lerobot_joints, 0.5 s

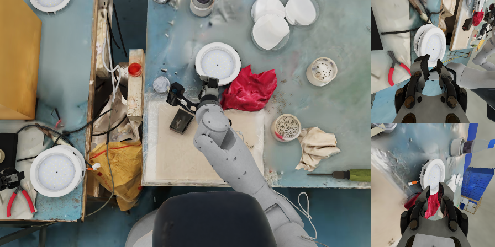R joints -62 -88 54 -92 -125 -31 63, 541 -51 104, 78 -1 -63, 60 -26 75, 19. L joints 146 -20 -135 -79 -36 -31 -74, 248 515 137, 32 -63 -70, 10 -72 69, 15. Camera 196 24 1219, 18 0 -98, -2 -100 0
{"right_j1.pos": -61.6, "right_j2.pos": -88.5, "right_j3.pos": 54.1, "right_j4.pos": -91.9, "right_j5.pos": -125.4, "right_j6.pos": -31.2, "right_j7.pos": 62.6, "right_grip.pos": 16, "left_j1.pos": 145.9, "left_j2.pos": -20.4, "left_j3.pos": -134.9, "left_j4.pos": -78.6, "left_j5.pos": -36.4, "left_j6.pos": -30.8, "left_j7.pos": -74.0, "left_grip.pos": 13}

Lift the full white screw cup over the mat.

{"right_j1.pos": -62.1, "right_j2.pos": -88.0, "right_j3.pos": 55.0, "right_j4.pos": -93.4, "right_j5.pos": -124.3, "right_j6.pos": -32.1, "right_j7.pos": 63.1, "right_grip.pos": 49, "left_j1.pos": 147.2, "left_j2.pos": -20.0, "left_j3.pos": -135.5, "left_j4.pos": -78.9, "left_j5.pos": -36.7, "left_j6.pos": -31.0, "left_j7.pos": -73.6, "left_grip.pos": 13}
